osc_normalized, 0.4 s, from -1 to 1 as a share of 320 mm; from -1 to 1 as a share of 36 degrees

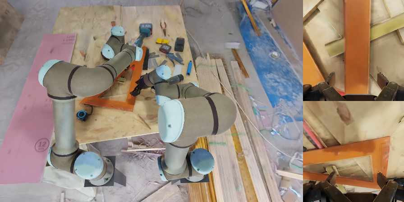R 474 71 120, 22 59 -78, -92 39 3, 87. L 702 171 65, -1 9 -100, 61 79 6, 88. Camera -139 -20 1036, 49 -2 -87, -4 -100 0

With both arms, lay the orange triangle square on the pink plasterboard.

[-0.168, 0.188, -0.131, 0.038, -0.011, 0.253, -0.99, 0.000, 0.000, 0.000, 0.000, 0.000, 0.000, -1.00]
